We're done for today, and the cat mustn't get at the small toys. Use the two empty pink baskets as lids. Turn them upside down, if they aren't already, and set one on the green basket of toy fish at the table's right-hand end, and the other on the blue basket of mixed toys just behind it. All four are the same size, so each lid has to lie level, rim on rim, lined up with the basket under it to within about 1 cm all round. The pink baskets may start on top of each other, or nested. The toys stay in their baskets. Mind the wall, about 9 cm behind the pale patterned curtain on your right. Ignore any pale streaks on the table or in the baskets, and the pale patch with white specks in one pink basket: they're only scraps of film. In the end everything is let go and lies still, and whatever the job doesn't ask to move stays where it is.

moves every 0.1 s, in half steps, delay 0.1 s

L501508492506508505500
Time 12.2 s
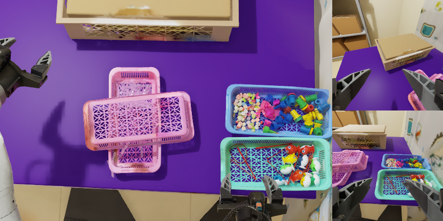C578 R548802277501559581600501498080e545732153 L427770346530559575593500463079e427763228

L503514484513514511500
L502526474515520515500
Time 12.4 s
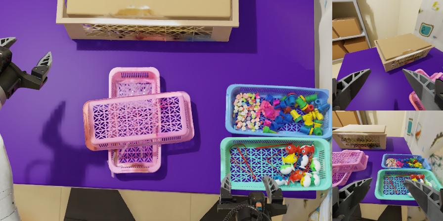C578 R548802277501559581600501498080e545732153 L428770346531557576591504459079e427763226

L502528470519524516500
L501532466519524516500
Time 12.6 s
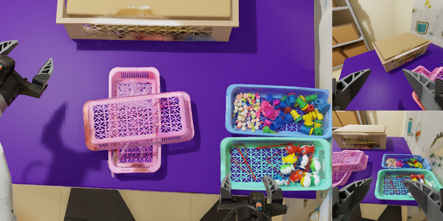C578 R548802277501559581600501498080e545732153 L428772343535554577587512452079e427763221

L501534466520522518500
L501534466520524518500
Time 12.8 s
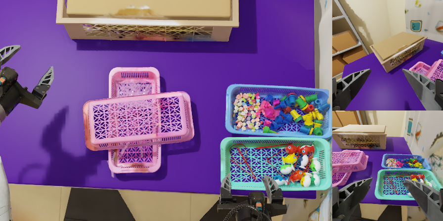C578 R548802277501559581600501498080e545732153 L429775340538550578581522446079e426762216

L501534466519524516500
L499534466520524518500
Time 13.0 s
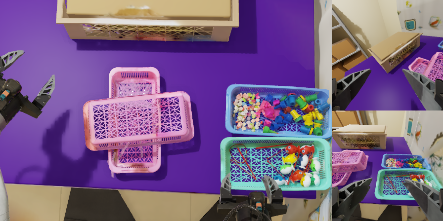C578 R548802277501559581600501498080e545732153 L429777337542546578574532441079e426761212

L499534466520524518500
L499532468518524519500
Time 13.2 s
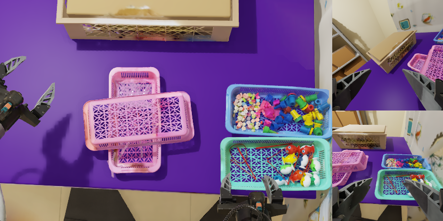C578 R548802277501559581600501498080e545732153 L430780334546543578566542438079e424760208

L499534468518524519500
L501532468520524518500
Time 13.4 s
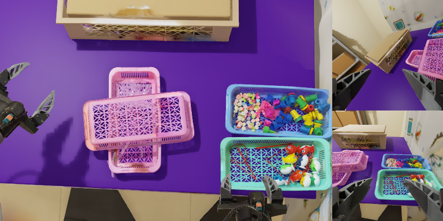C578 R548802277501559581600501498080e545732153 L430782331551540576557550435079e422759206

L501534466520524518500
L501532468520526518500
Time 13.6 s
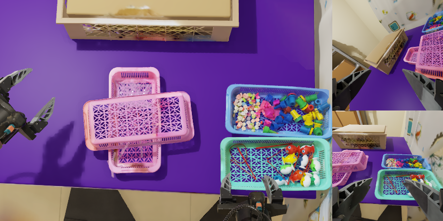C578 R548802277501559581600501498080e545732153 L431785328555538575548559435079e420758204

L501532468520526518500
L501532468520524518500
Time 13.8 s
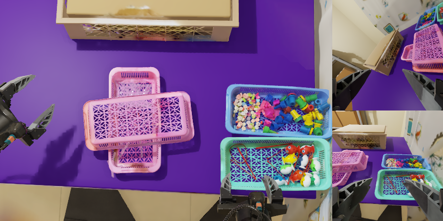C578 R548802277501559581600501498080e545732153 L431788325559536572537567436079e418757203

L503532468519524516500
L503532468519526516500
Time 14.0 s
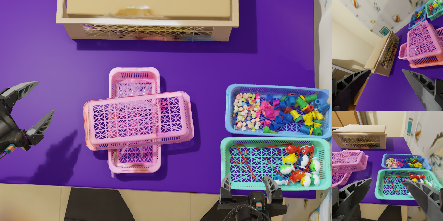C578 R548802277501559581600501498080e545732153 L431790322563534569527575439079e417756202

L503532468520526518500
L504530470522524518500
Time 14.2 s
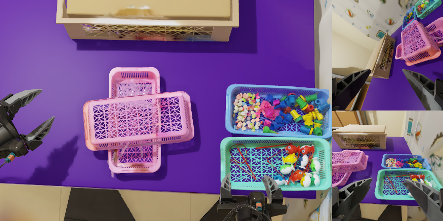C578 R548802277501559581600501498080e545732153 L432794318568533565516580443079e415756203

L502526472521524516500e413456491
L503530466519526516500e379434496
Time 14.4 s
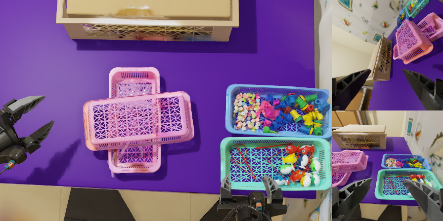C578 R548802277501559581600501498080e545732153 L432795316571532563506586450079e412754203

L508540455518530521500e394436505
L510542453518530521500
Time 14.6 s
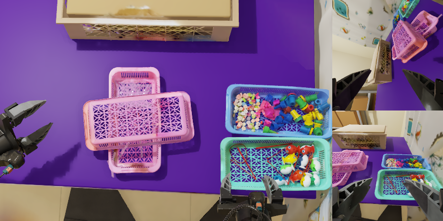C578 R548802277501559581600501498080e545732153 L432797314574531559496590457079e401749203

L509538459518528519500
L507532465519526516500e463476519
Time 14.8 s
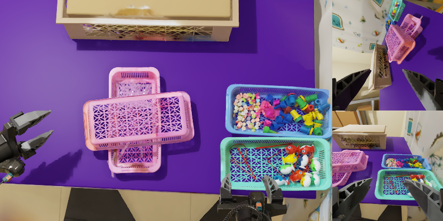C578 R548802277501559581600501498080e545732153 L433801309577533554485592465079e395745204

L506530469519524516500e454468524
L514536475517524517495
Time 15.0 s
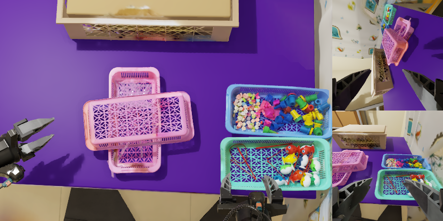C578 R548802277501559581600501498080e545732153 L433804307580534550477594474079e391743206

L525542482515524517495
L520524494509514509500e475486532
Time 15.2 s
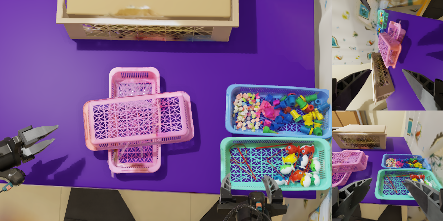C578 R548802277501559581600501498080e545732153 L435808304582536545469593482076e388740209

L518516505506508505500e479486532
L520522504504508506500
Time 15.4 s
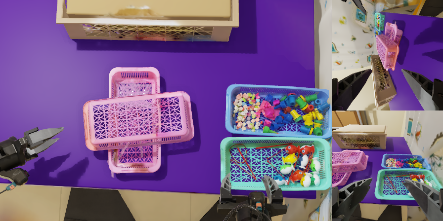C578 R548802277501559581600501498080e545732153 L437810304583537543465593487075e386740212

L522520504504508504500
L517514509506506504500
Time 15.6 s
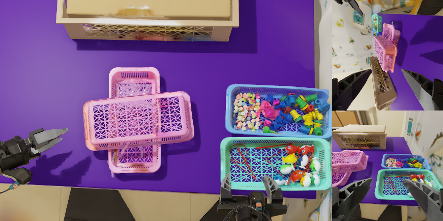C578 R548802277501559581600501498080e545732153 L439812304583538541463592489075e385740214

L515512507504504504500e494498521
L510508503e489492519
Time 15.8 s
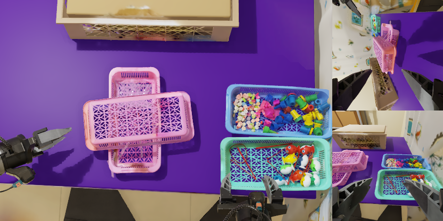C578 R548802277501559581600501498080e545732153 L441813305583538540462592492075e386740216

L506510502502504502500
L508510501502504502500
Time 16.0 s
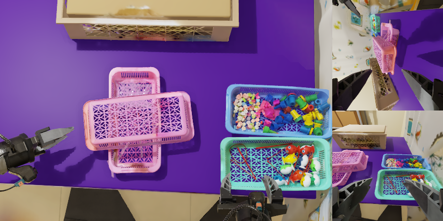C578 R548802277501559581600501498080e545732153 L442814306583538540461592493075e385740217

L508508505502504504500
L508508505
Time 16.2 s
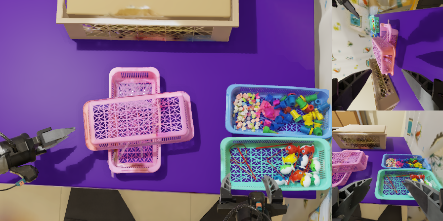C578 R548802277501559581600501498080e545732153 L442815306584538539461592494075e385740219

L506506504
L504504502
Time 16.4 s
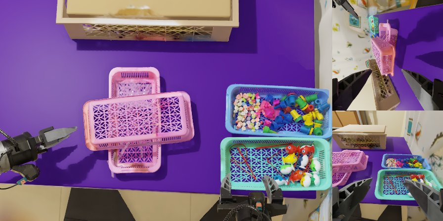C578 R548802277501559581600501498080e545732153 L443815306584539539460591495075e385740219

L500504500e495496506
Le495496506
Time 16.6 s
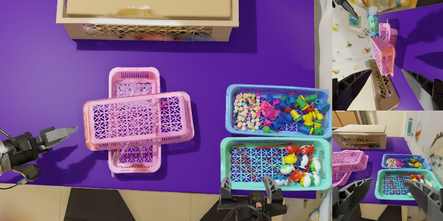C578 R548802277501559581600501498080e545732153 L443815306584539539460592495075e385740219

hold
hold
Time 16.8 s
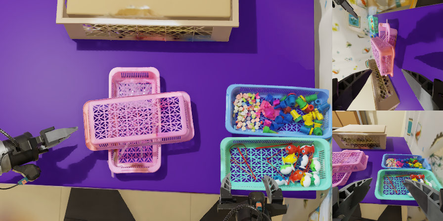C578 R548802277501559581600501498080e545732153 L443816306584539539460591495075e385740220

hold
L519506511502502500495
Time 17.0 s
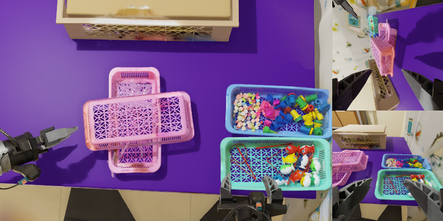C578 R548802277501559581600501498080e545732153 L443816306584539539460591495075e385740220

L534510519502502500495
L536510521
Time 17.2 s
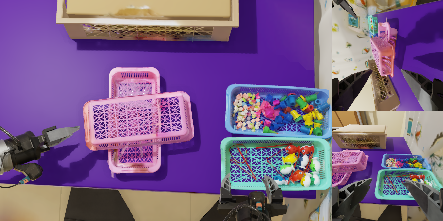C578 R548802277501559581600501498080e545732153 L445817308584539538460591496072e386741221

L521506514
L519508509
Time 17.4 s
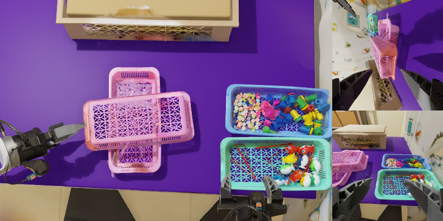C578 R548802277501559581600501498080e545732153 L449817310584538538460591496071e388743222

L517510507
L517510507
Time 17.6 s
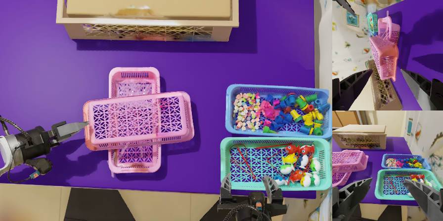C578 R548802277501559581600501498080e545732153 L450818310584538538460591496071e389744223

L513508507
L512506505
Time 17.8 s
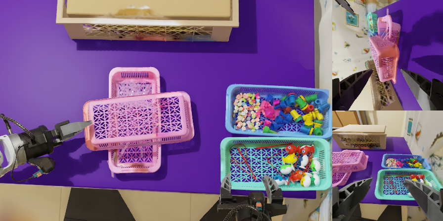C578 R548802277501559581600501498080e545732153 L452819311584538538460592496071e390745223

L510506503e497498508
L510506503e497498510
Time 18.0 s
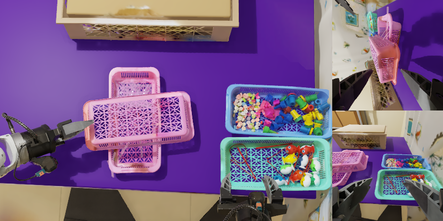C578 R548802277501559581600501498080e545732153 L453819312584538538460592496071e390746224

L506506502
L504504504
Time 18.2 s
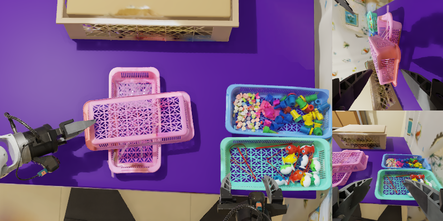C578 R548802277501559581600501498080e545732153 L454820312584538538460592496071e390746225

L504504504
L504504502500500502466
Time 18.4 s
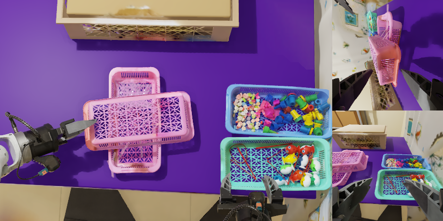C578 R548802277501559581600501498080e545732153 L454820312584538538460592496071e390746225

L502502500500500502466
L502500500500500500478
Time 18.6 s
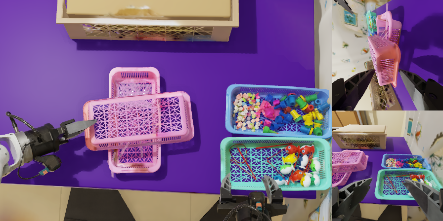C578 R548802277501559581600501498080e545732153 L455820312584539538459591496057e390746225

L500500500500500500482
L500500500500500500482
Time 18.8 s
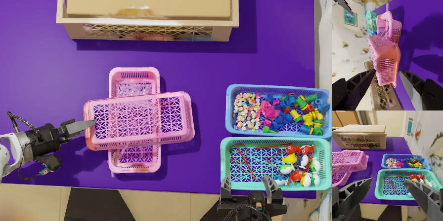C578 R548802277501559581600501498080e545732153 L455820312584539538459591496055e390746225

L500500500500500500482
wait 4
L498486500
L498472500500498500490
L506458500
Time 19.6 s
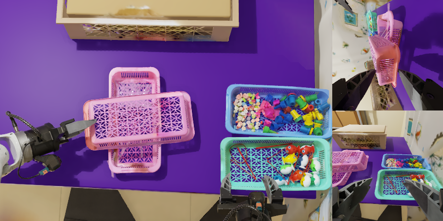C578 R548802277501559581600501498080e545732153 L455819313584539538459591496054e390745225

L514452499500500500484
L526452502502500500484
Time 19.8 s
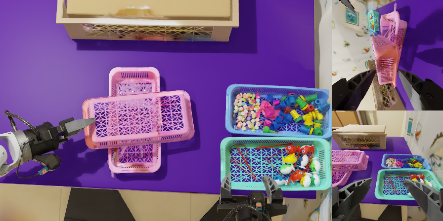C578 R548802277501559581600501498080e545732153 L455815313583540539459591495052e388744223

L534456503502500498485
L532468501e494494498
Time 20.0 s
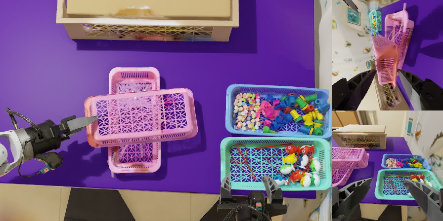C578 R548802277501559581600501498080e545732153 L458810313583540539459591496052e387743221

L526480502e494494504
L514494499
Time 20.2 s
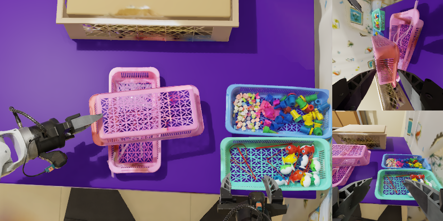C578 R548802277501559581600501498080e545732153 L461808313583539540460591496052e387743221

L508494499
hold
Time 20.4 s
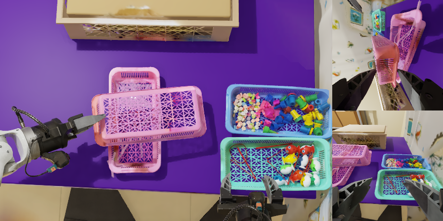C578 R548802277501559581600501498080e545732153 L462807313583539539460591496052e387742221

hold
hold
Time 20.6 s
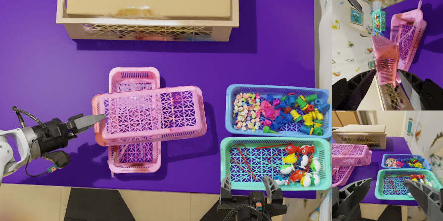C578 R548802277501559581600501498080e545732153 L462807313584539539460591496052e387742222

hold
L518498503498502500490
L535498505498504500490
L561492507500506498490
